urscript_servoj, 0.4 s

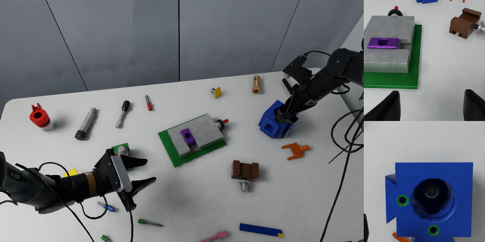R joints -7 110 -74 11 48 -51, 403 -323 113, 20 15 -97, 60 -80 0, 99. L joints -3 112 -27 71 -63 -9, 269 104 103, 29 -86 -42, -95 -32 2, 52. Camera 10 48 710, 55 -8 -83, -14 -99 0
servoj([-0.1199, 1.9217, -1.2950, 0.2000, 0.8420, -0.8826]) # right
rq_move(2) # right
servoj([-0.0469, 1.9578, -0.4710, 1.2455, -1.1044, -0.1630]) # left
rq_move(121) # left

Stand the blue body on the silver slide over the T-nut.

servoj([-0.1101, 1.9625, -1.2814, 0.2087, 0.7841, -0.8877]) # right
rq_move(1) # right
rq_move(123) # left
